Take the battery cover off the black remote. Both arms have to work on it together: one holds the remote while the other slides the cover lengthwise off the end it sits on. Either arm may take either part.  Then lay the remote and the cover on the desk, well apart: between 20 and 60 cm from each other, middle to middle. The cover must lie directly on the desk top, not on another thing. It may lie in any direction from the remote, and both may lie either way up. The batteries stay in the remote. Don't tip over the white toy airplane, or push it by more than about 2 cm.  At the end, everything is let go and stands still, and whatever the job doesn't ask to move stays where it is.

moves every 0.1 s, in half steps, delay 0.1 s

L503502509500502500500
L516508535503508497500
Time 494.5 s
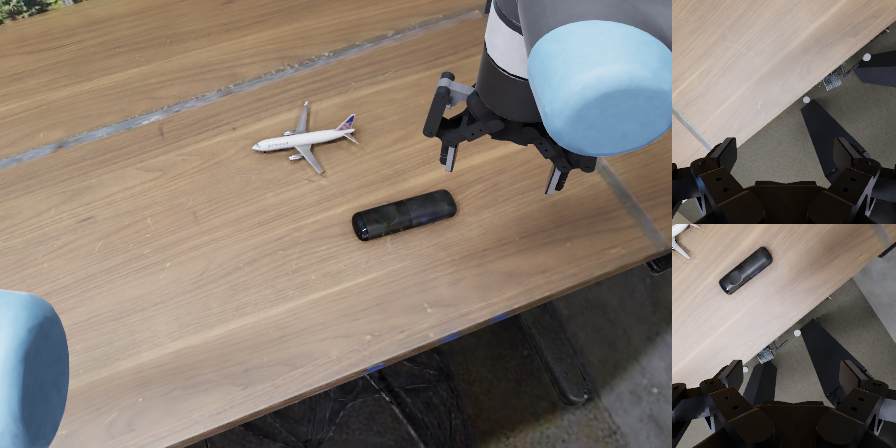C558 R536649353501600496595498469085 L420646309499600500595501469085

L534518570504516495500
L556530605507524492500
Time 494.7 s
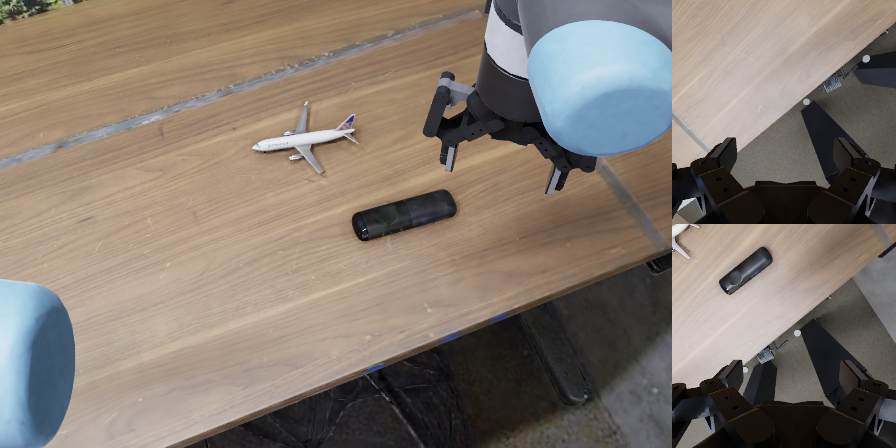C558 R536649353501600496595498469085 L422647312500600501594501466085

L577542632508530490500
L598556652511536487500
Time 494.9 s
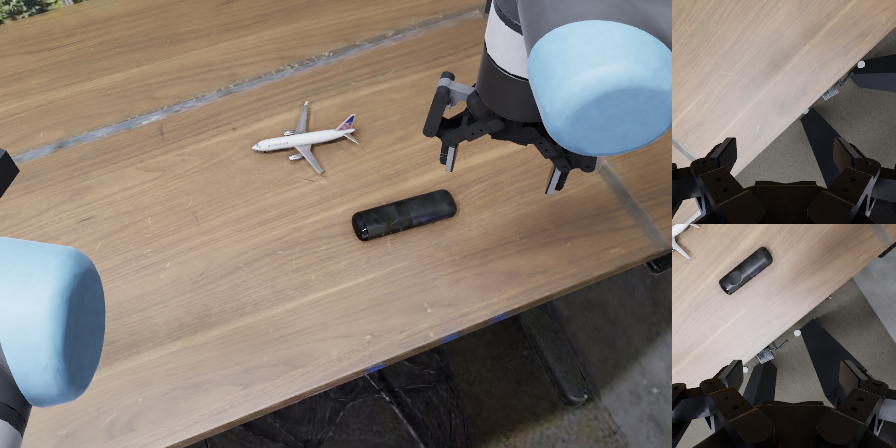C558 R536649353501600496595498469085 L429650326504600504590499457085

L617572664511542485500
L635586666514546483500
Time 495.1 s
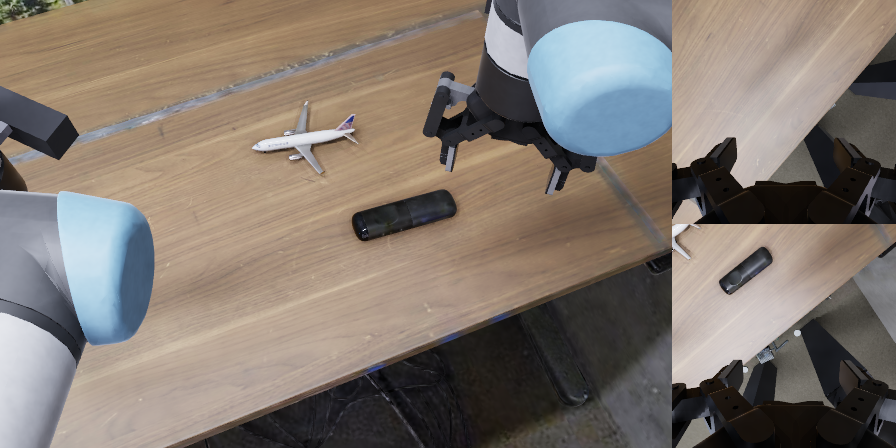C558 R536649353501600496595498469085 L436655337508599507586497448085

L652600659514548482500
L665610646516548482500
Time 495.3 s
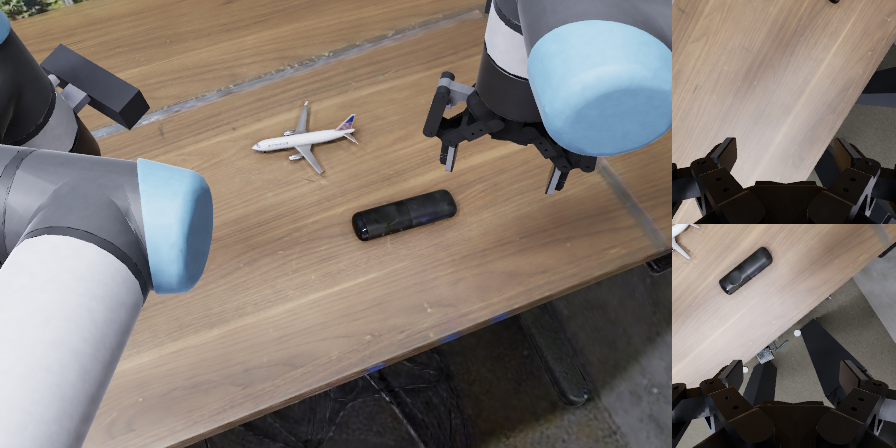C558 R536649353501600496595498469085 L449662352514599510577495436085

L671620627516548484500
L670624606516548484500
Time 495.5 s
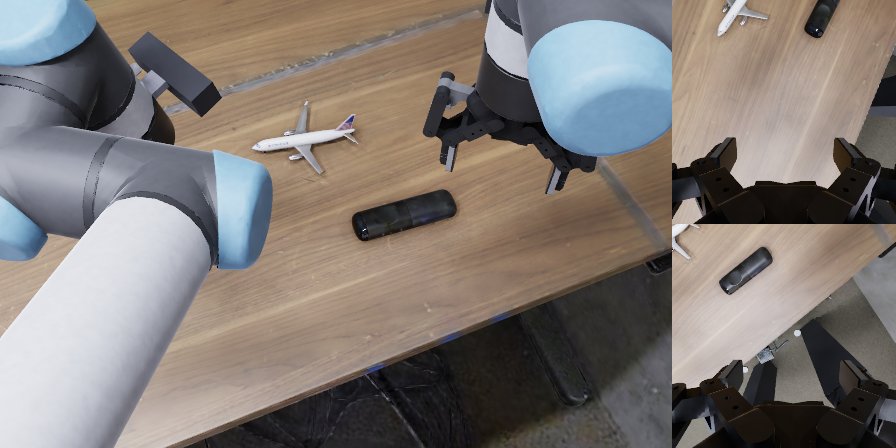C558 R536649353501600496595498469085 L464673365521597512566495425085

L662624582513546485500
L650618562513542485500
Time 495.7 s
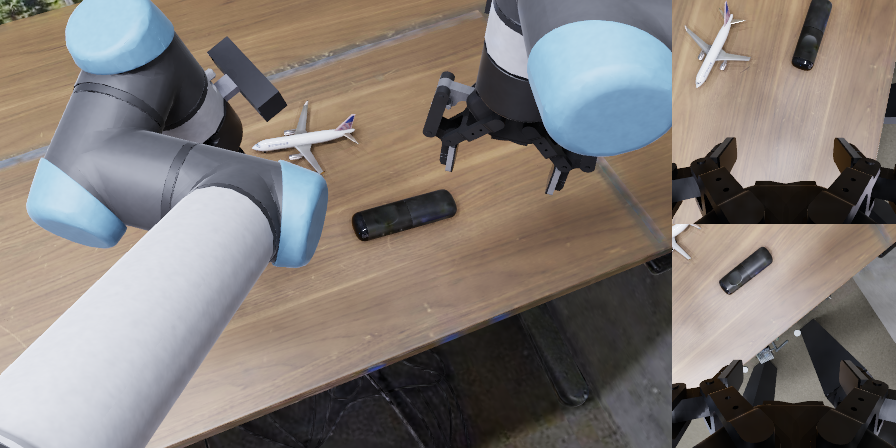C558 R536649353501600496595498469085 L479684375528595513554496416085

L634608541511536487500
L610594525510530489500
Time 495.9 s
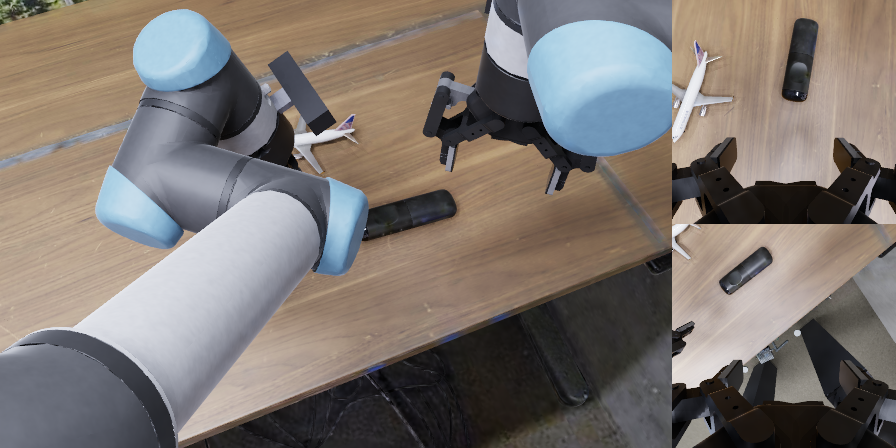C558 R536649353501600496595498469085 L493694381534593514542498409085

L582572514507524492500
L551546506506516496500
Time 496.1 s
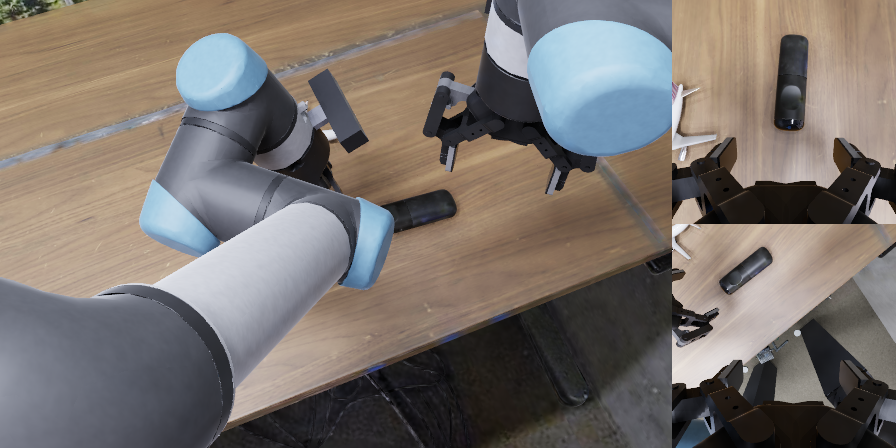C558 R536649353501600496595498469085 L502702383539591513534499406085

L523522501501506498500
L507508498
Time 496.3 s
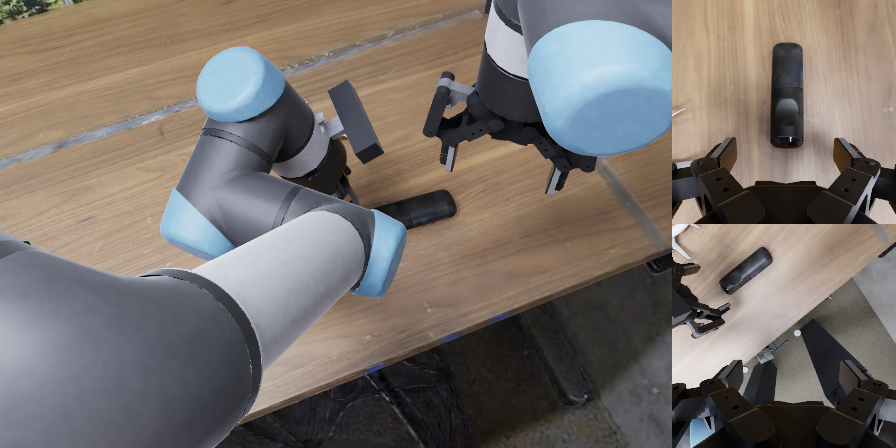C558 R536649353501600496595498469085 L506705384540591513530500405085

L501504496
L501504496
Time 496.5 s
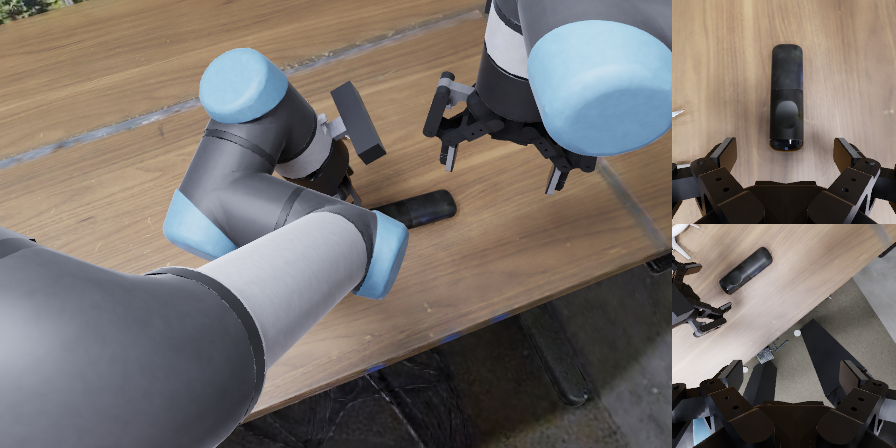C558 R536649353501600496595498469085 L507706384541591513530500405085

L501504498
L501504498
hold
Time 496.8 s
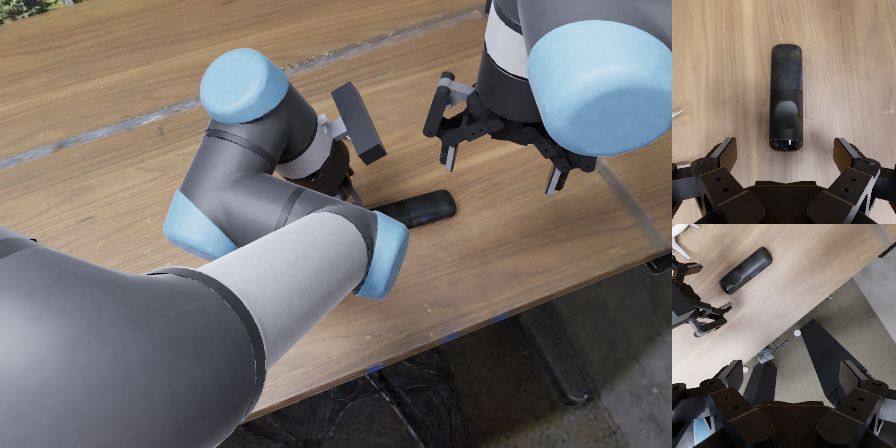C558 R536649353501600496595498469085 L507706384541591513530500405085

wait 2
R500504506500502500500
R499518523500510500500
R498538546500522500500
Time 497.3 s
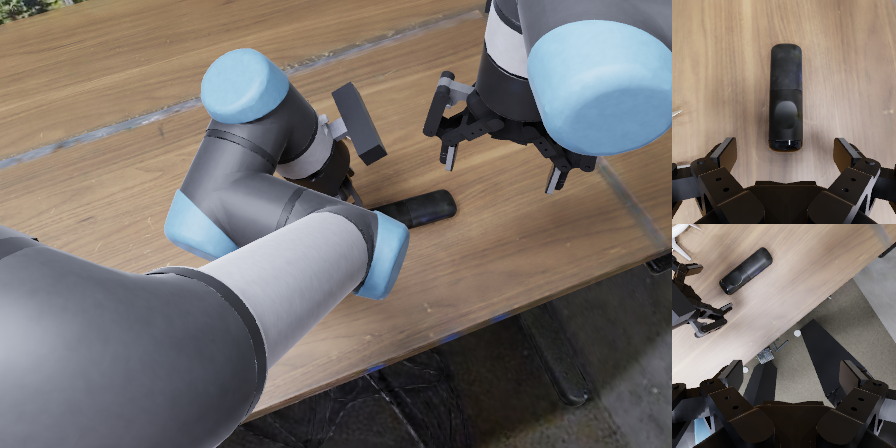C558 R536650355501600496595498468085 L507706384540591512530500405085

R495562568503534499500
R494582582503544499500
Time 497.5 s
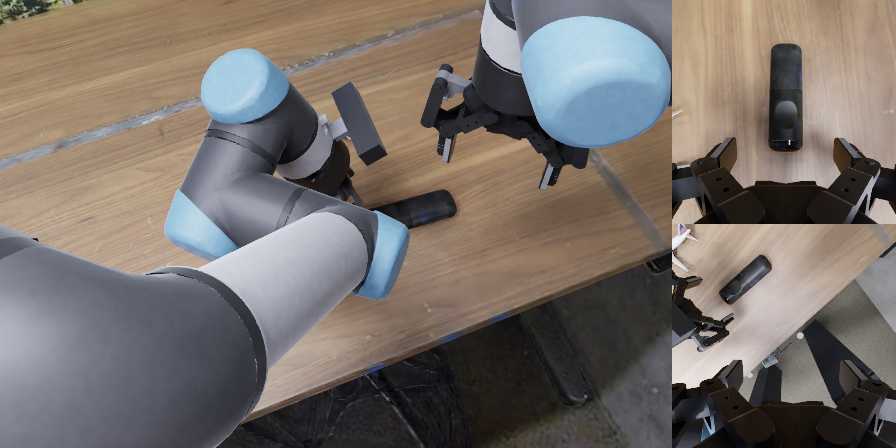C558 R536653359501600497592498461085 L507706384540591512530500405085

R492598590503552499500
R492612590500556500500
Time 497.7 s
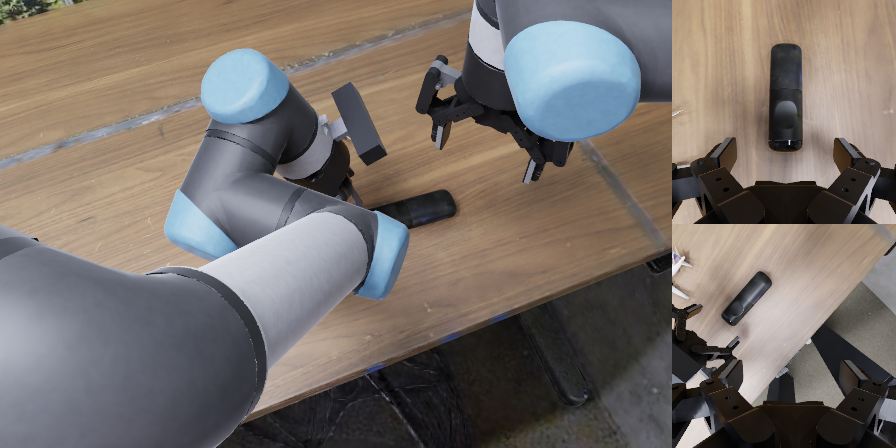C558 R535663369501600498583498445085 L507706383540591512530500405085

R490622587502558501500
R490630577502558501500
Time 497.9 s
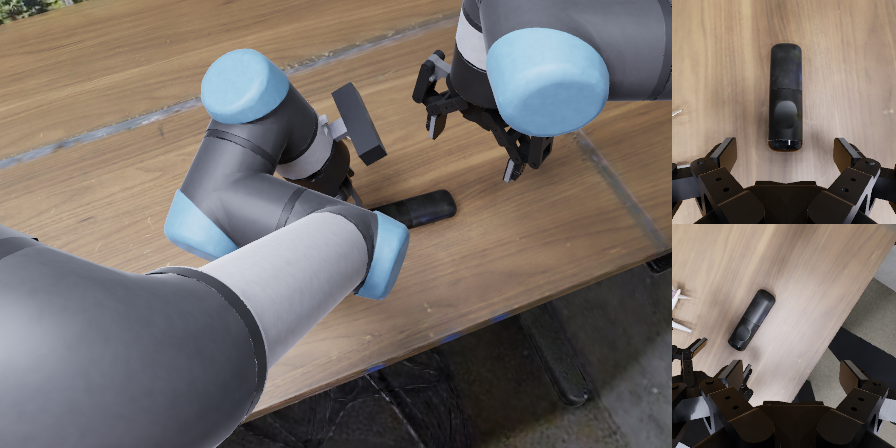C558 R534673377501600498572498430085 L507706383540591512530500405085

R489630566502558501500
R489626553500554500500
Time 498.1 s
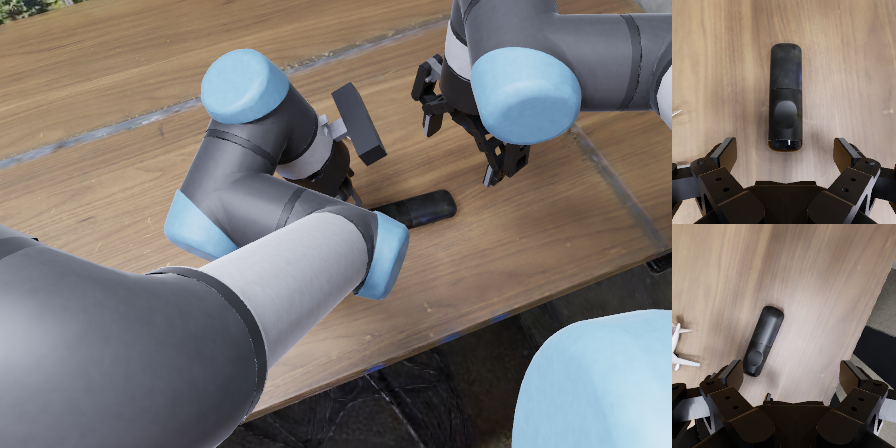C558 R534682383500600499561499421085 L507706383540591512530500405085

R489614541500550500500
R491598529500542500500
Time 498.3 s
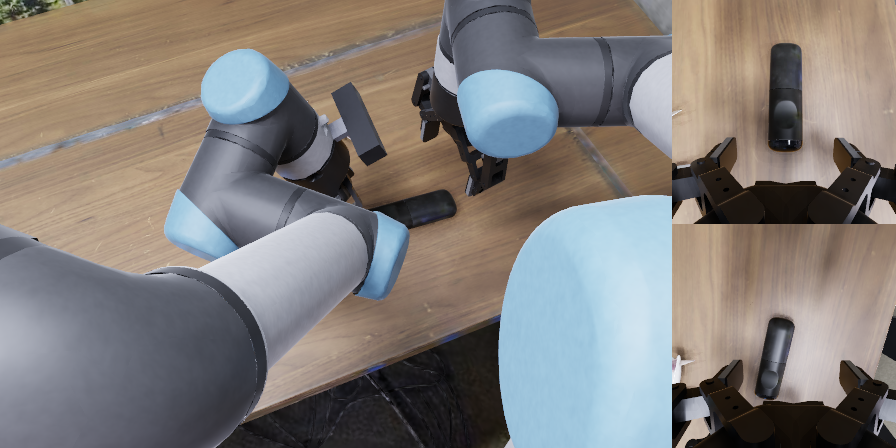C558 R533693388500600500547500412085 L507706383540591512530500405085

R493574516500532500500
R496548507500520500500
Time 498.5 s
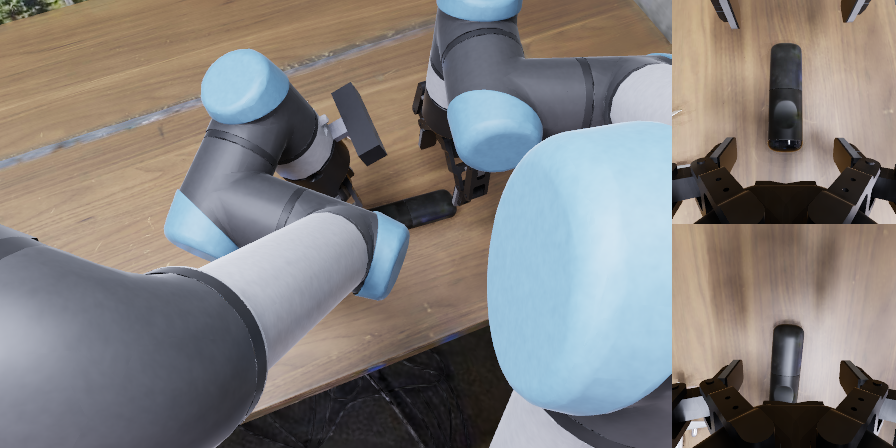C558 R532703391500600500532500405085 L507706383540591512530500405085

R497522501500508500500
R499510497
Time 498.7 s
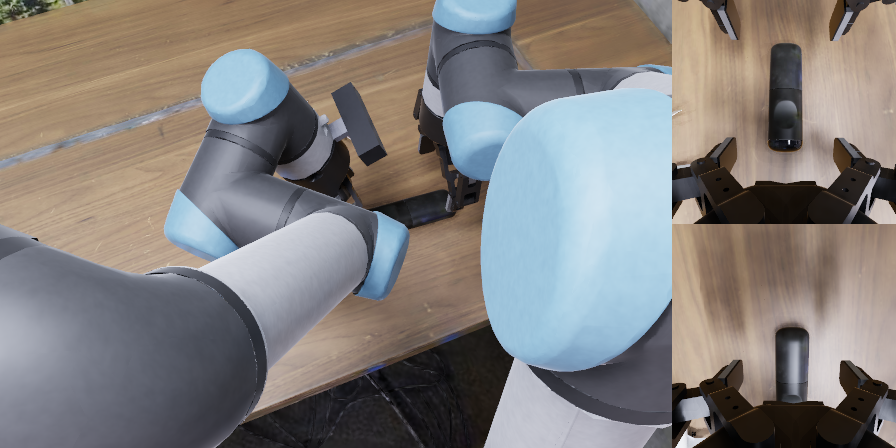C558 R532705391500600500529500404085 L507706383540591512530500405085

R499504497
R499504497
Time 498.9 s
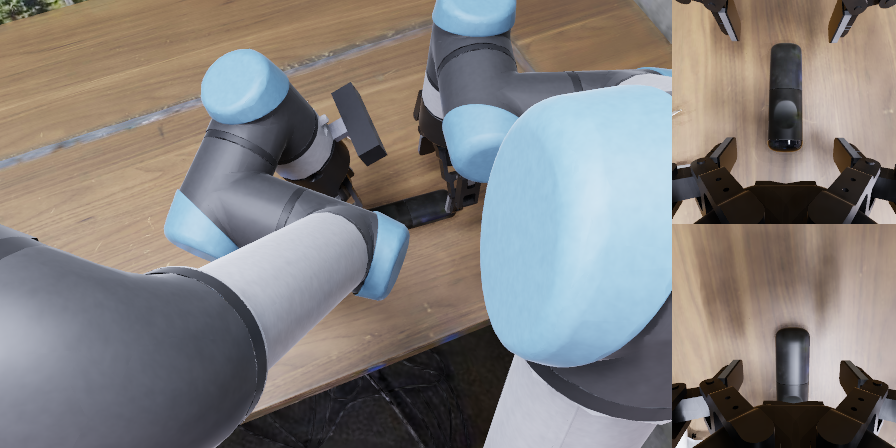C558 R532705391500600501529501404085 L507706383540591512530500405085

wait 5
R501508498 L504508501
R501516498 L506516502
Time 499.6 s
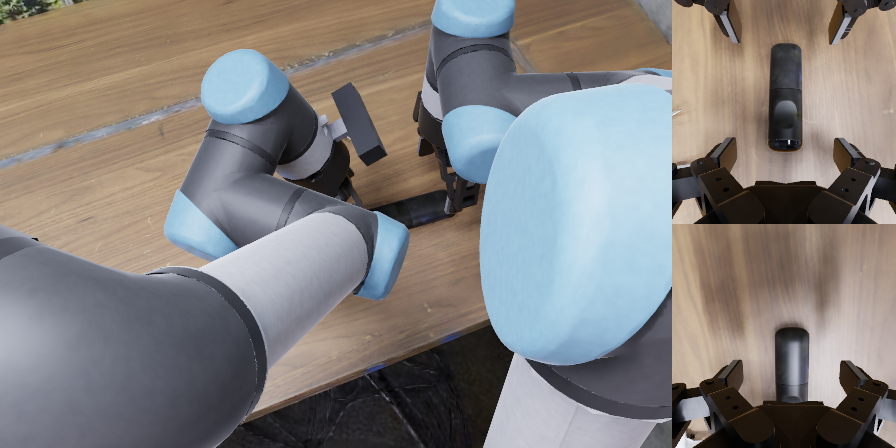C558 R532706391500600500529500404085 L507706383540591512530500405085

R501520498 L510520503
R500518500 L510516503
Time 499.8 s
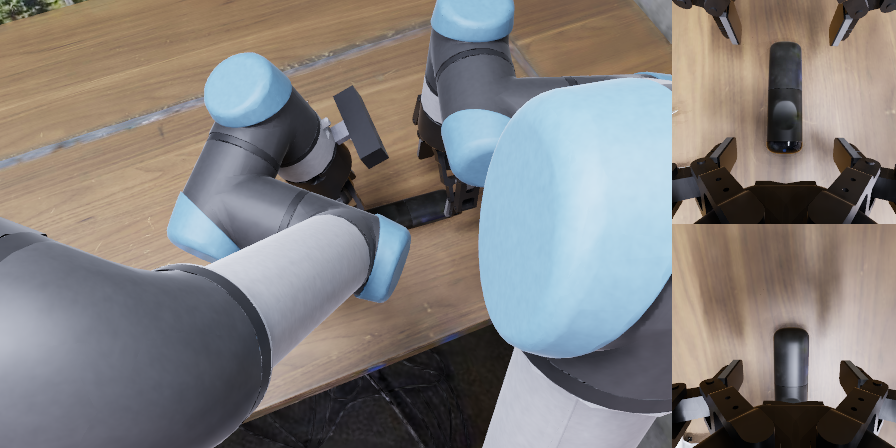C558 R532707391500600500529500404085 L508708383540591512530499405085

R500516500 L510514503
R500514500 L507512504
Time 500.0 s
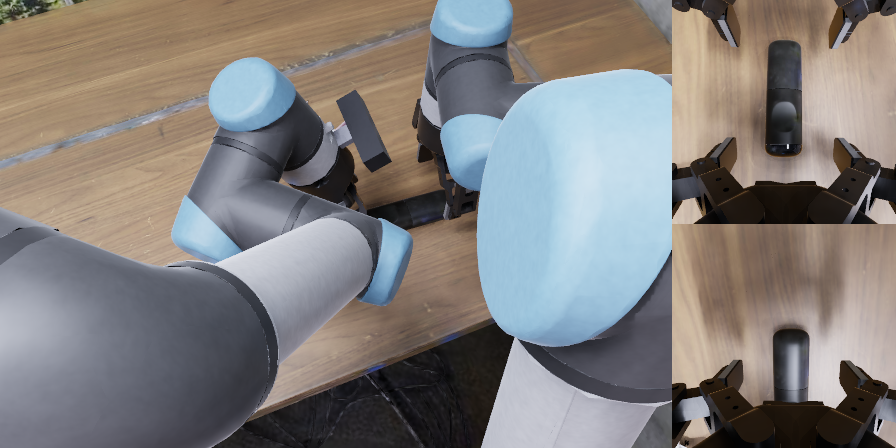C558 R532709391500600500529500404085 L509710383540591512530499405085

R501514498 L506512506
R500512500 L506510506
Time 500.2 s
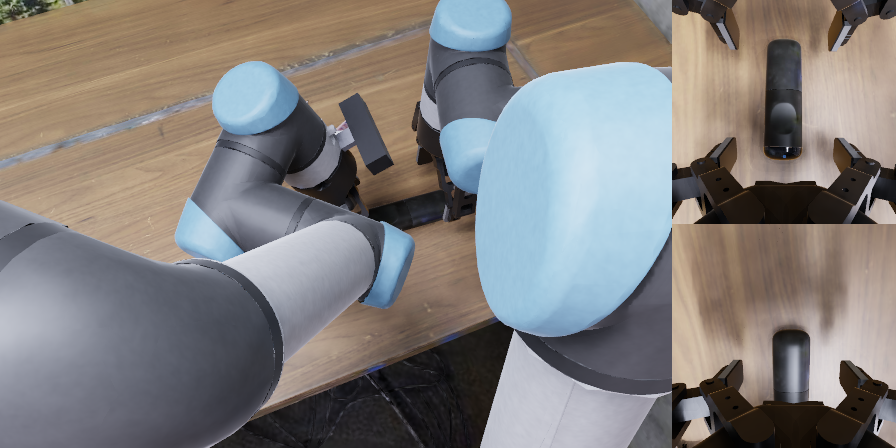C558 R532710391500600500529500404085 L509711383540591512530499405085

R500512500 L506508506
R500510500 L506504506
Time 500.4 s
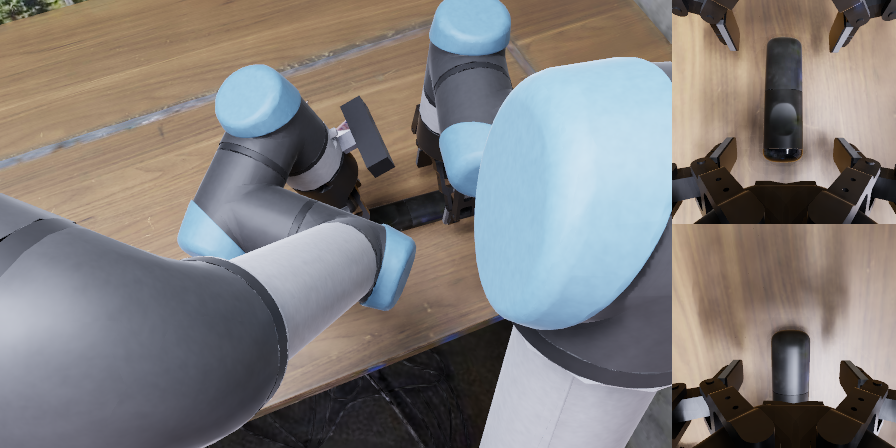C558 R532711391500600500529500404085 L509713384540591512530499405085

R500508500 L504504506
R500506500 L506502506
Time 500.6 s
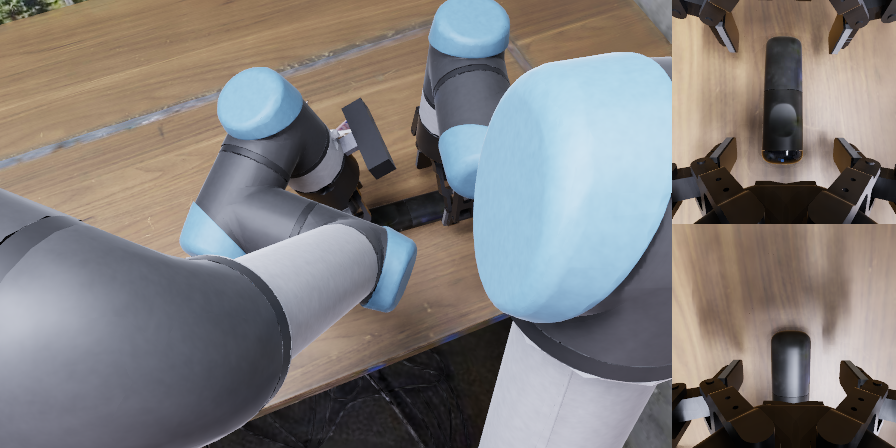C558 R532712391500600500529500404085 L510713384540591512530499405085

R500506500 L504502506
R500506500 L504502506
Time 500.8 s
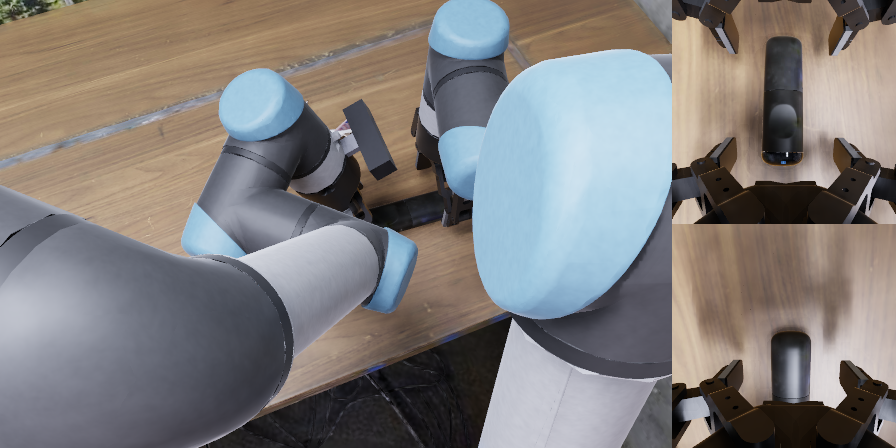C558 R532713391500600500529500404085 L510714384540591512530499405085

R500506500 L504502506
R500506500 L504502506
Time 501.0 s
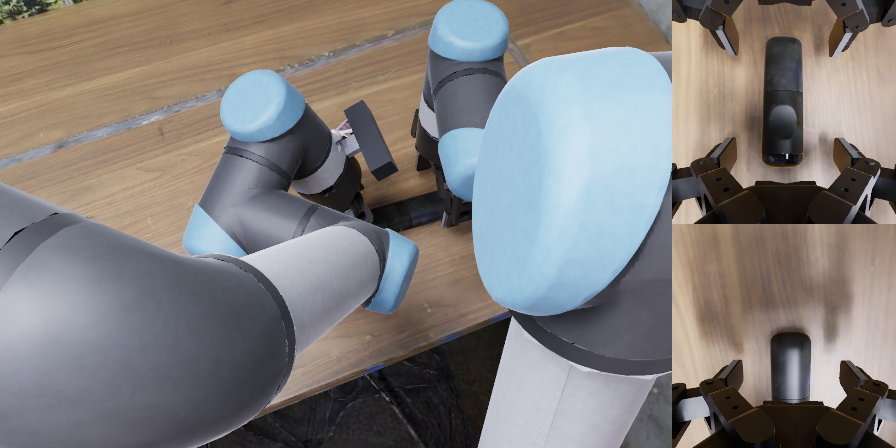C558 R532713390500600500529500404085 L510714384540591512530499405085

R500506500 L504502506
R500506500 L504500508
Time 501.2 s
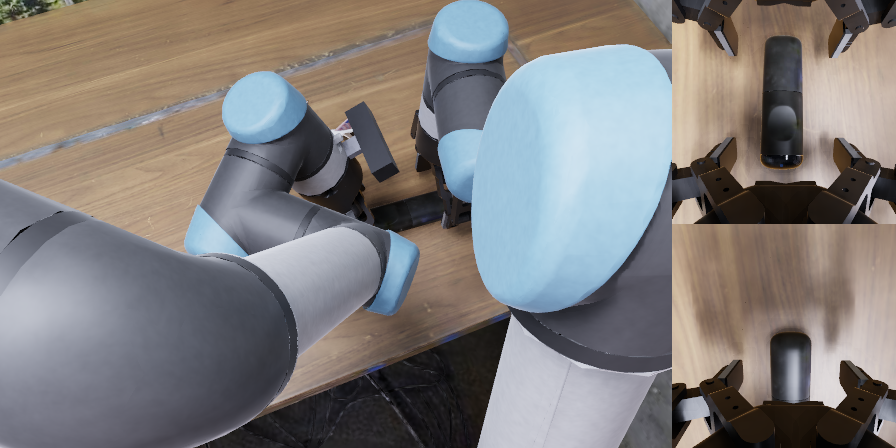C558 R532714390500600500529500404085 L511715384540591512530499405085

R500504500 L504500508
R500504500 L504500508
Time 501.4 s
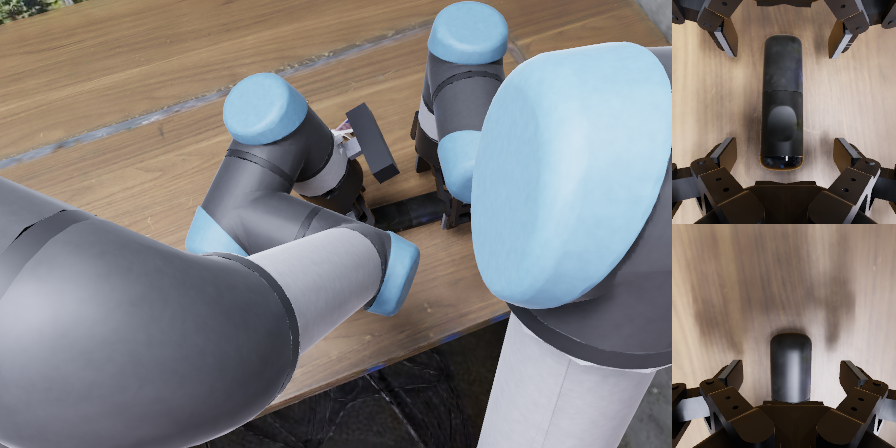C558 R532714390500600500529500404085 L511715384540591512530499405085

R500504500 L504502506
R500506500 L504500506
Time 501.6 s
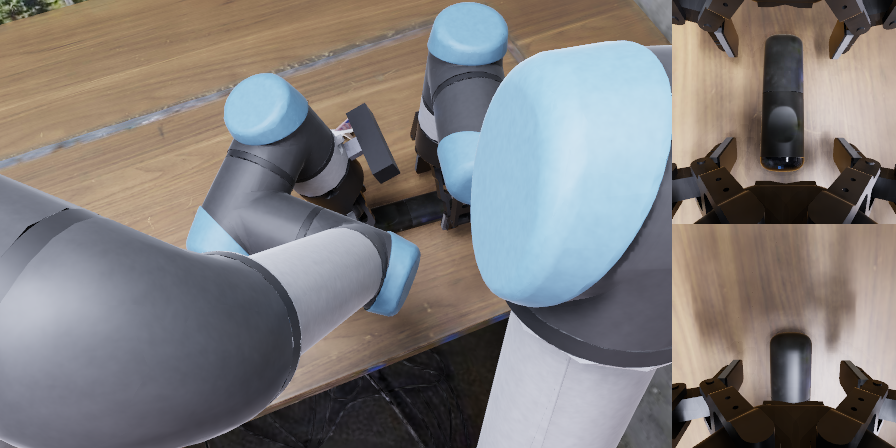C558 R532714390500600500529500404085 L511716384540591512530499405085

R500506500 L504500506502502501500
R500506500 L504500506
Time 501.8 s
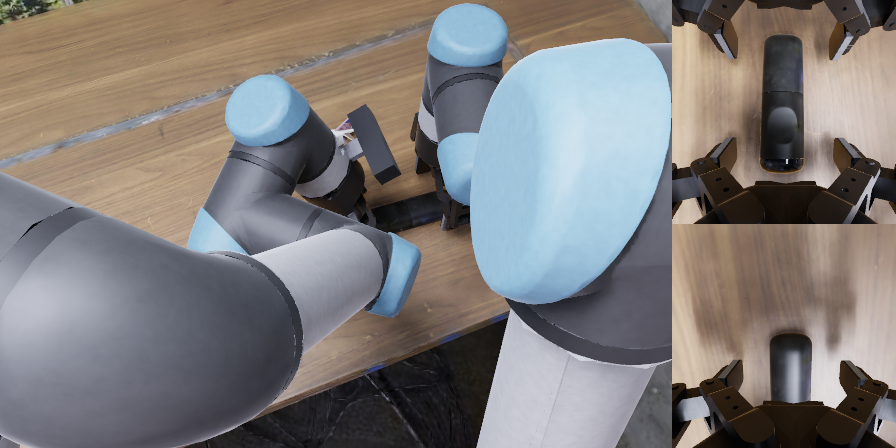C558 R532715390500600500529500404085 L511716384540591512530499405085

L504500506
L502498507
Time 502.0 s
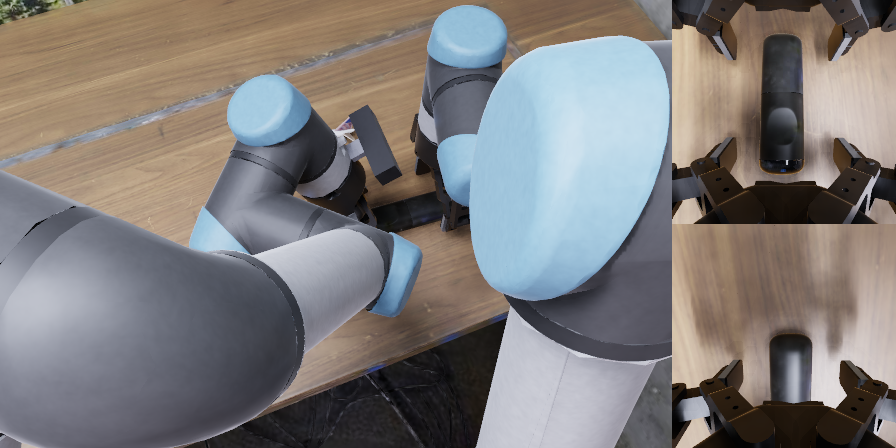C558 R532715390500600500529500404085 L512717384540591511529499404085

L502496507
L500496506
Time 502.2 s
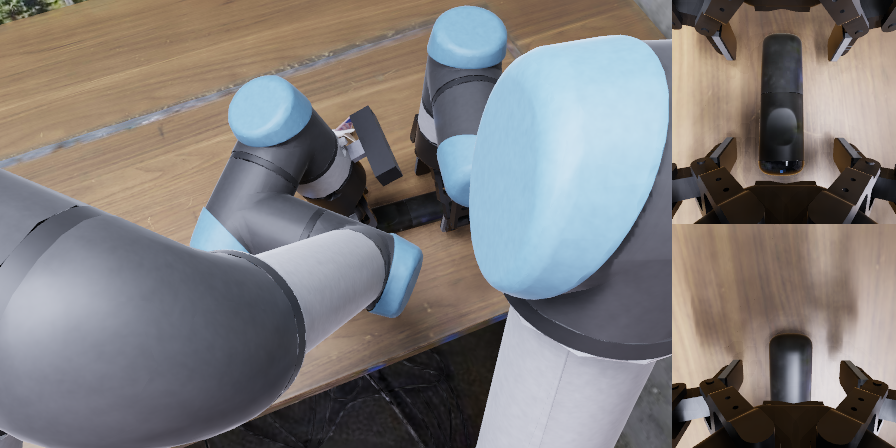C558 R532715390500600500529500404085 L512717384540591511529499404085

L501498504
hold
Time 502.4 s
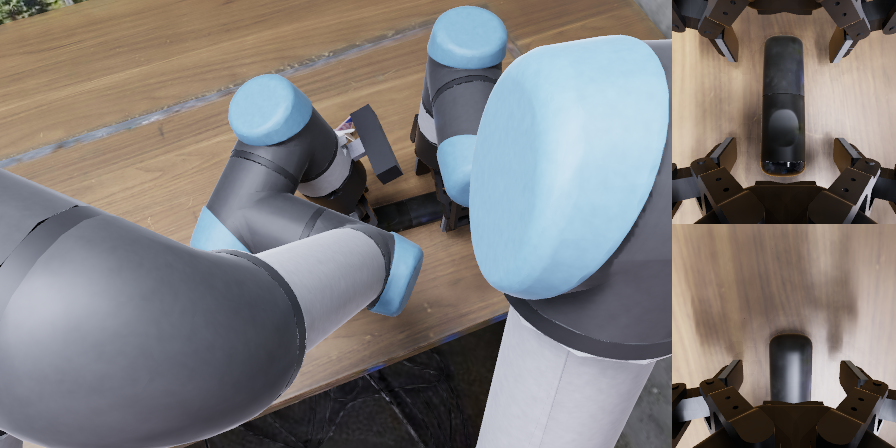C558 R532715390500600500529500404085 L512717384540591512529500404085

hold
hold
